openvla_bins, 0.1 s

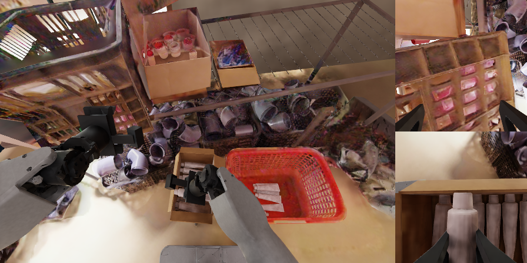R -39 222 703, -42 45 79, 9 -84 53, 24. L -221 -25 524, 7 -41 91, 4 91 41, 78. Base. Head 0 58. Camera 1421, 0 -52 -85

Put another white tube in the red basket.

128 125 126 129 128 128 29 128 128 128 128 128 128 221 128 128 128 128 128
